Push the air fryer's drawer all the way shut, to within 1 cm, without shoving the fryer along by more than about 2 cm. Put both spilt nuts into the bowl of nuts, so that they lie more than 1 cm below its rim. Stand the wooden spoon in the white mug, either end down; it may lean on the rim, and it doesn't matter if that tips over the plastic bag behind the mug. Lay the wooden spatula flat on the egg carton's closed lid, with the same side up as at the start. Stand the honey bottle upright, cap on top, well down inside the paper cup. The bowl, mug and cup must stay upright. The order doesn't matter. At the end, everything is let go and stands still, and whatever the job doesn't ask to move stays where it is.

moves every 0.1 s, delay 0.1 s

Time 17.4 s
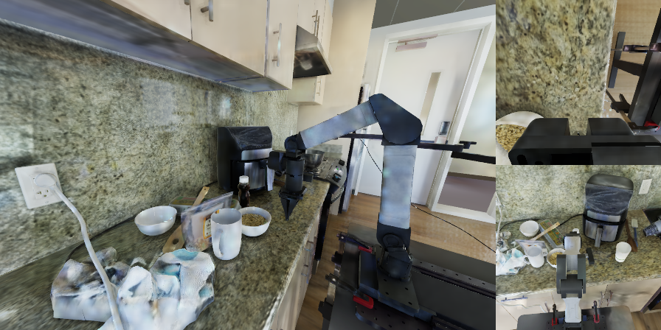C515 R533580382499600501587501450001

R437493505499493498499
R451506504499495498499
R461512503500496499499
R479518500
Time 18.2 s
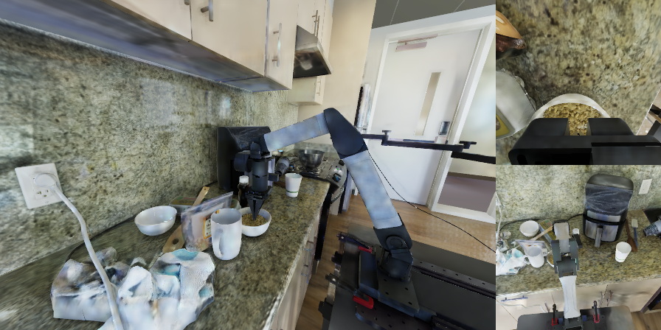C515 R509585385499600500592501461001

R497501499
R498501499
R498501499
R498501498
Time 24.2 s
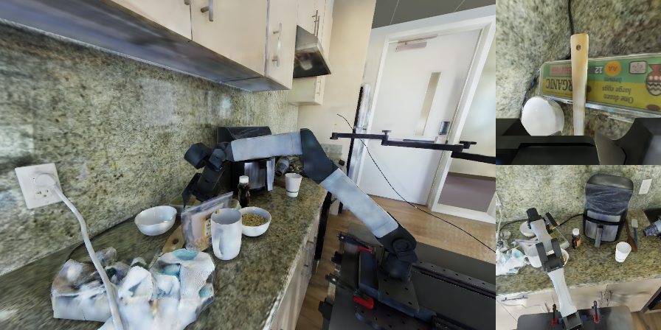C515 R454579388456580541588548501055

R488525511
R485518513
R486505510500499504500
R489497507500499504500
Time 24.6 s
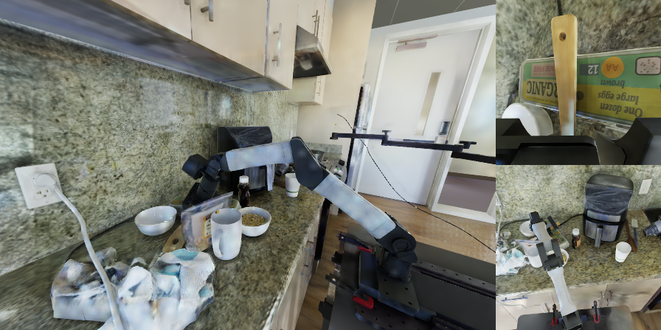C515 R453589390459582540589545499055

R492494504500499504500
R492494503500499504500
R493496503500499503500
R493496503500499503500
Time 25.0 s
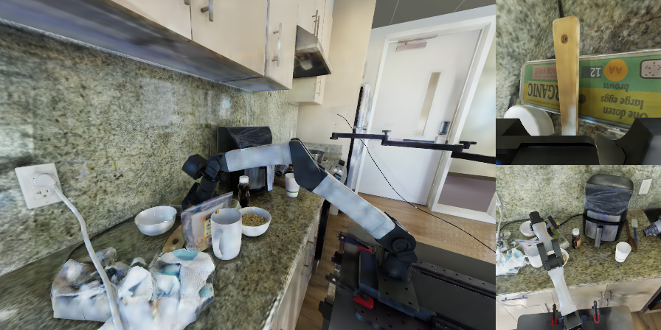C515 R452588391459582540589545499055

R493496503500499503500
R496499503
R498502502
R499503501
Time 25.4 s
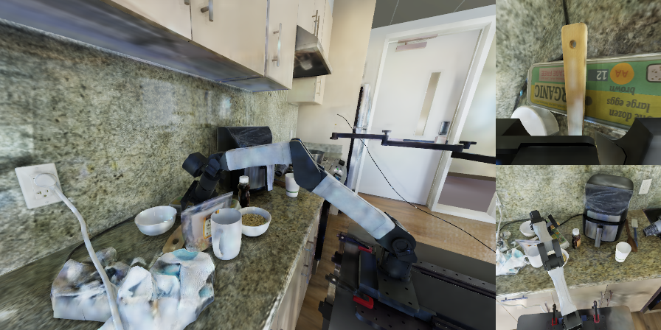C515 R450587391456581540588548499055

R500503499
hold
hold
R500498499
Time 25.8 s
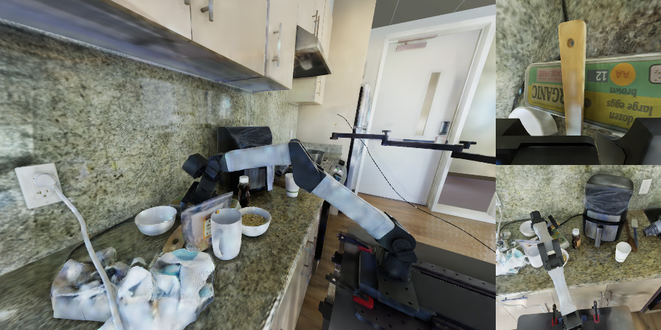C515 R450588392457581539588548499055

R500498499
R500498500
R500498499
R500498499
hold
R500498499
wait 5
R500498500500500500460
R500498500500500500460
R500498500500500500460
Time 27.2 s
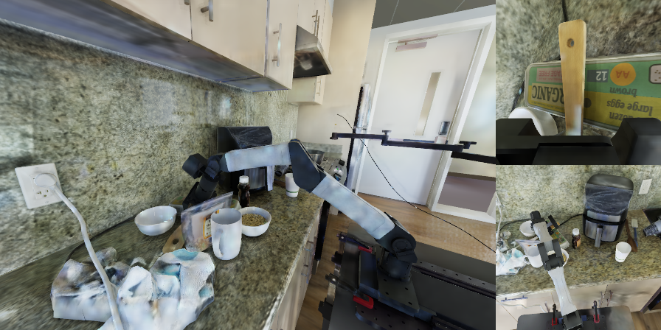C515 R450588392456581539588548499031

R501499500500500500480
R501499500500500500482
R501500500500500500482
R501499500500500500482
R500484501
R499468503501499501490
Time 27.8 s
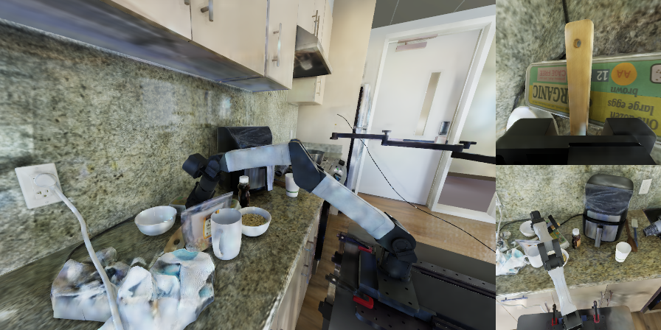C515 R450588391456581539588548499018

R502445515507495505490
R507435527512492508490
R520436537515490506490
R522424546518490509490
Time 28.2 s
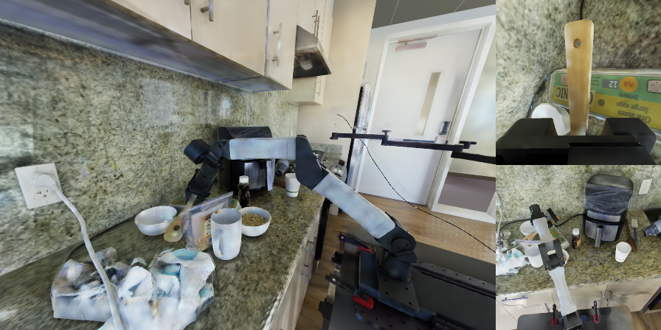C515 R451574394451577541586551507018

R520410546521489514490
R518405541523488516490
R518403526526485517490
R518404514528483517490
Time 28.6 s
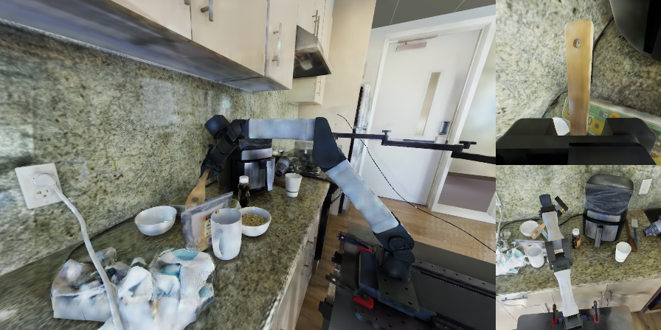C515 R459551408441564549580556523018

R521410492530481516490
R522413476532480516490
R525422460532479515490
R526427451533479515490
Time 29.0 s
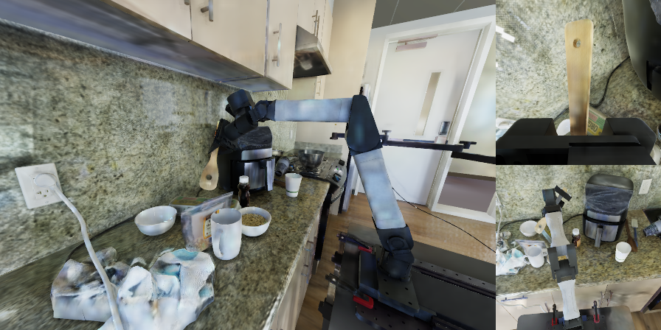C515 R469528406426544551567555550018

R526436441533479514490
R528443438533479513490
R529450436535479515490
R529454436538478517490
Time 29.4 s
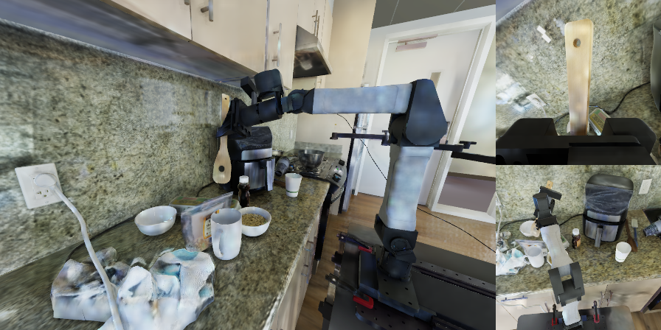C515 R479512385412522541547542578018

R522464441541477520490
R515469447543476522490
R507493462538480521490
R503514472533484518490
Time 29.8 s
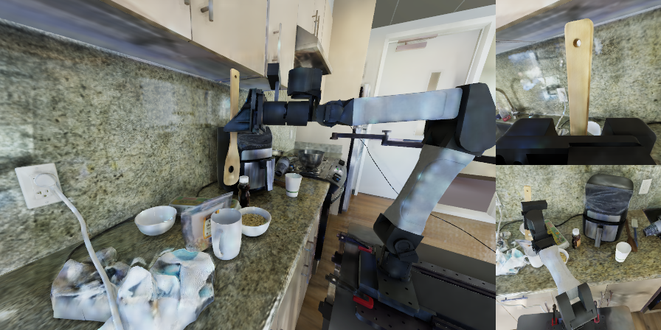C515 R487506365402497520519515597018

R501527483522490512490
R500529489513494508490
R500519494507496507490
R498519496504497505490
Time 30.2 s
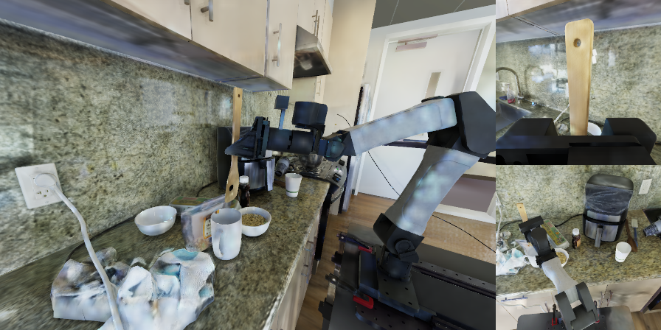C515 R488519360401490508508497600018

R498514497503498503490
R498508498
hold
R499498499501500503490
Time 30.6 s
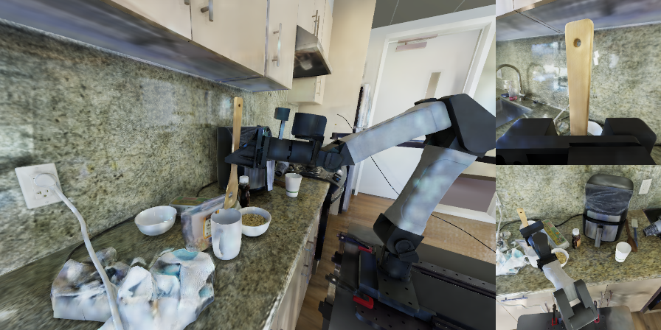C515 R488524359401488506506495600018

hold
R499502499
R499503500
R499504501
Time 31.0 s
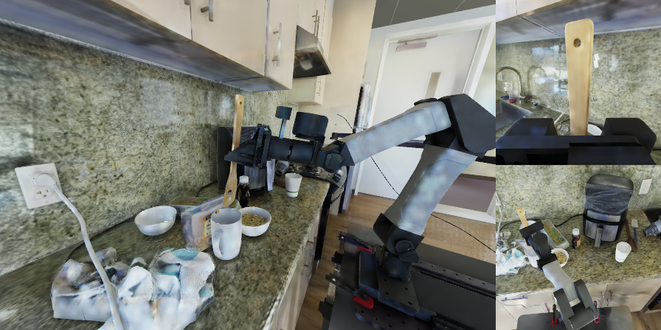C515 R488522359401486505506495600018

R499503501
hold
hold
hold
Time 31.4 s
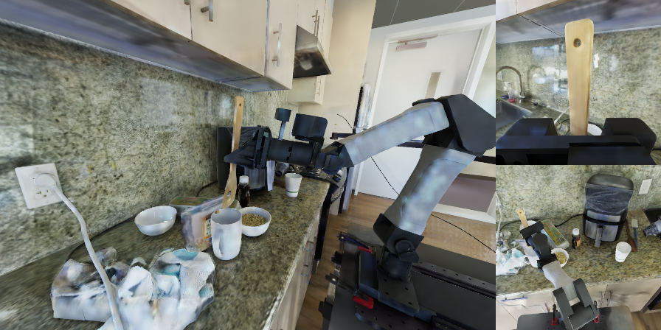C515 R488523359401486505506495600018

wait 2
R499500501500500503490
R497498502500500506490
R496505502500500506490
R495510502499499506490
R497515502499499505490
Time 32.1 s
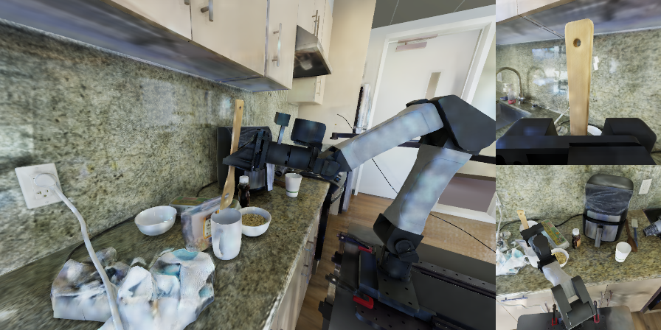C515 R487526359402483505506494600018

R498517501500499504490
R499518502500499505490
R498517502500499506490
R498521503500500506490
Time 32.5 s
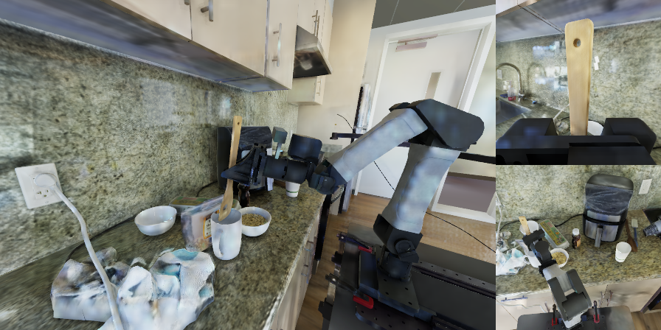C515 R486535359402483505506494600018

R498524503500500505490
R498525503499500505490
R498525503499500504490
R498519504499500504490
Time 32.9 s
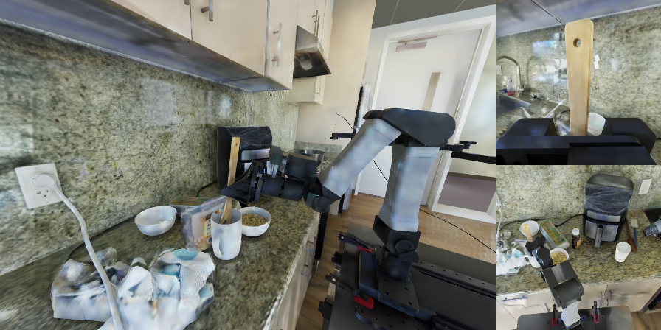C515 R485548360401484505506494600018

R499514503499500503490
R499510503499499503490
R499511503499499502490
R499507502
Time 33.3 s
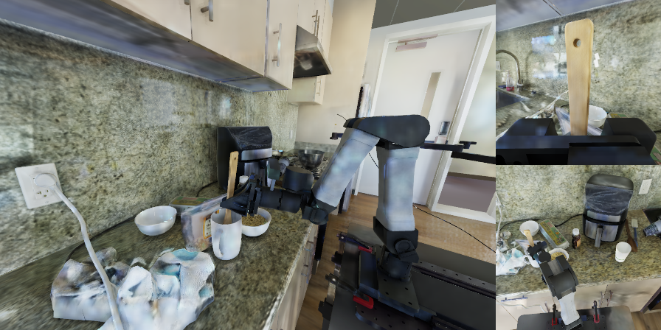C515 R484557360401485505506494600018

R499503501
R500501501
hold
hold
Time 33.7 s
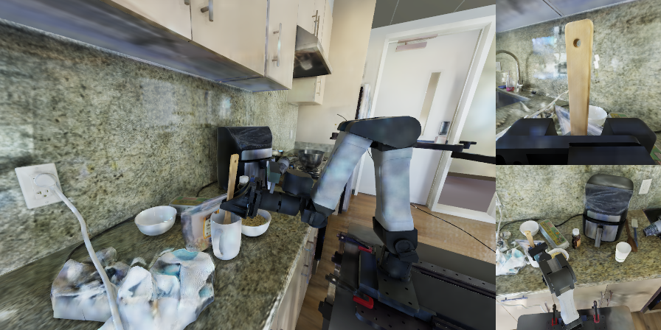C515 R484558360402483505506494600018

hold
hold
hold
hold
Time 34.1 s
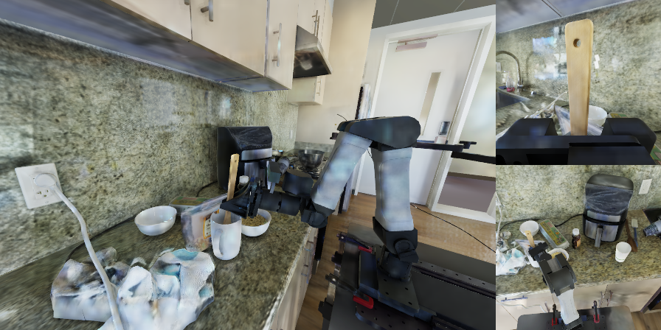C515 R484558361402483505505495600018

hold
hold
R499501500500500500515
R499501500500500499515
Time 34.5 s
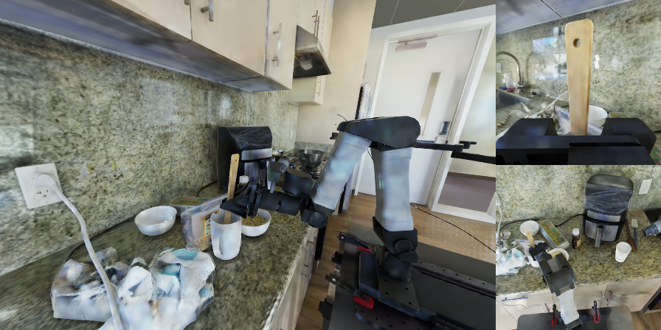C515 R484558361402483504505495600018

R499501500500500499515
hold
hold
hold
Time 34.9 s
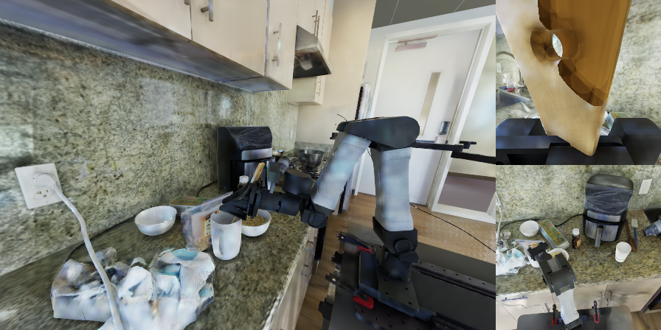C515 R484558361402483504505495600033

hold
R516509500498500491500
R532517498496500482500
R556508494495498478500
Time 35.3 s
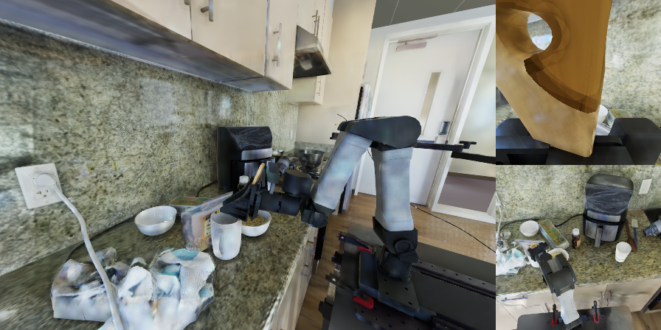C515 R486560361401488505505496600033

R570497489495496478500
R568497503496497482500
R560509518496498483500
R543538539496501481493
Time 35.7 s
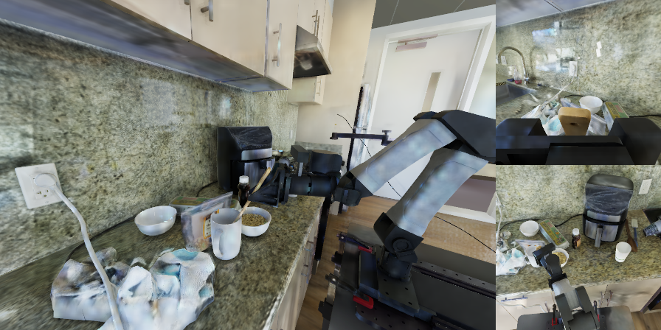C515 R506549362400496504504497600033

R532557549497503479493
R525564553497504480492
R522560555498505482500
R523550557497508484490
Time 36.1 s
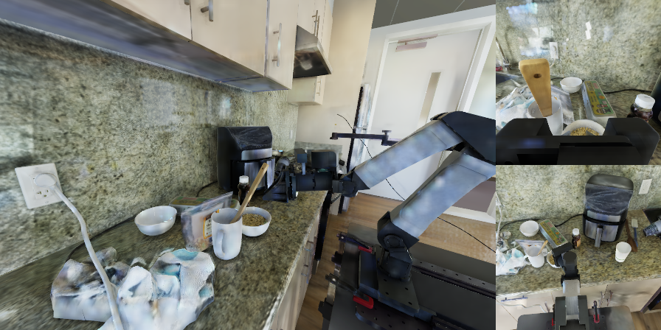C515 R517563382402516515516501599021

R524540560496510485500
R529513566498520488488
R535495571499528489500
R537480568500536491489
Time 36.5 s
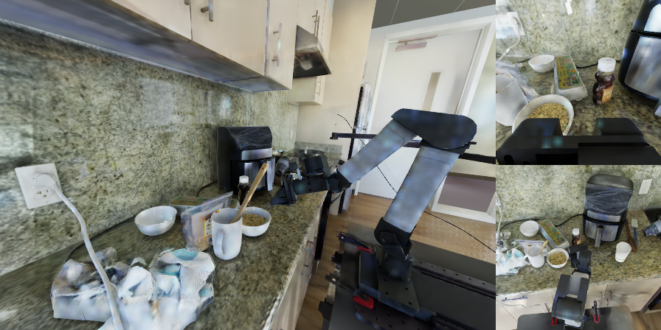C515 R526575403410533530533506594006

R538474566500540492500
R534473557500539494500
R531476551500537496500
R524480540500530497500
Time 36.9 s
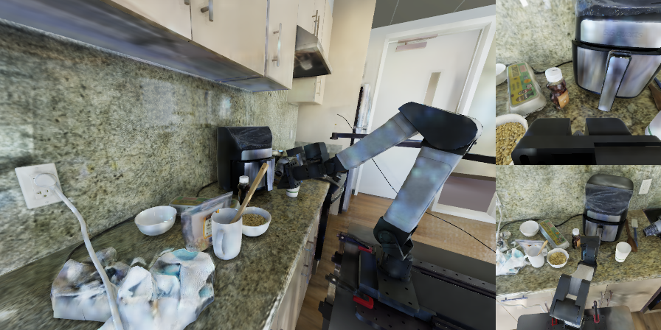C515 R534567422428538559564502577000

R517484532499524498500
R512492520499516499500
R508499512498510499500
R506504505498506499500
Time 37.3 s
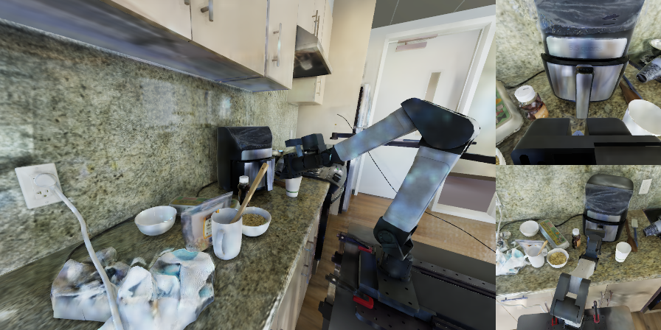C515 R538561431442537572578501563000

R504503503499504499500
R503500504
R502499504
R501499503
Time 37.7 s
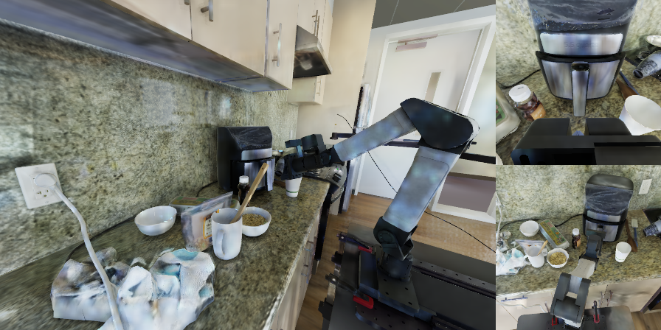C515 R539563432444539573580501560000

R500499502
R500498501
R499498501
R499498500
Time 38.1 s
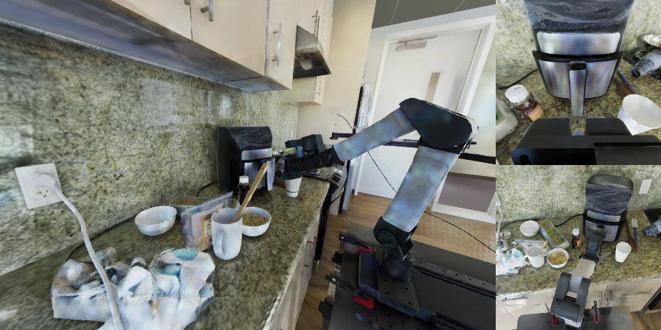C515 R540563432446539574581501559000

R499498500
hold
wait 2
R490503511501499501500
R482507521503499502500
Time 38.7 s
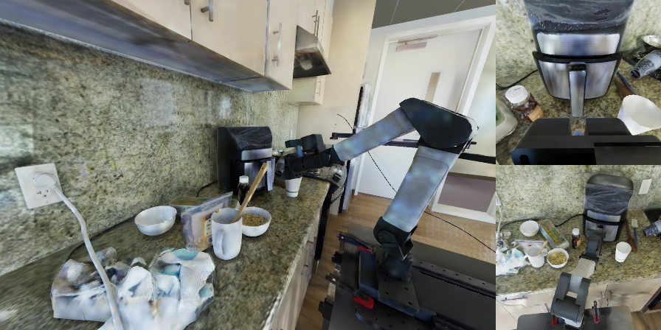C515 R539563433446539574581501559000

R476513528502499502500
R476516528501499502500
R478505527502499502500
R478495527504499503500
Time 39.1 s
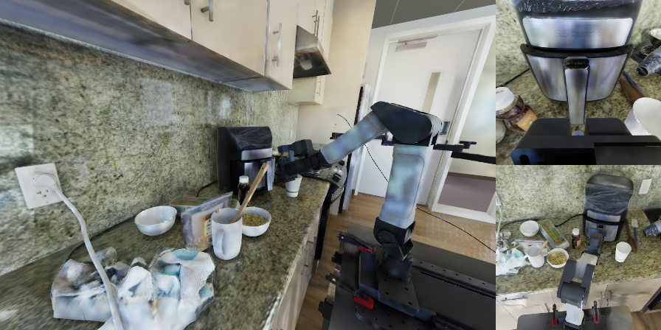C515 R534570440447543573581501559000

R481489523505499504500
R483490519504499503500
R486494514503499502500
R487497512
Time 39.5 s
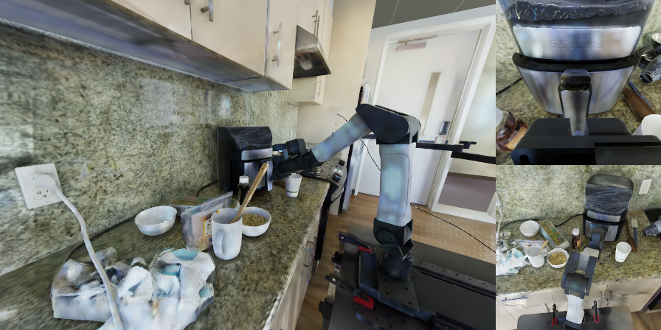C515 R529569448446540574581501559000

R487498512
R487499512
R488499513
R488500512
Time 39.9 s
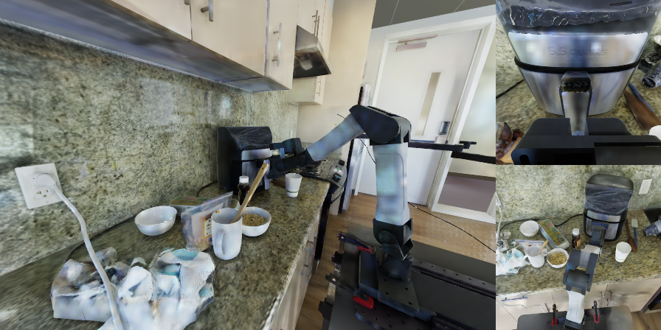C515 R526568451445539574581501559000

R491501508
R493501506
R493501506
R493501506
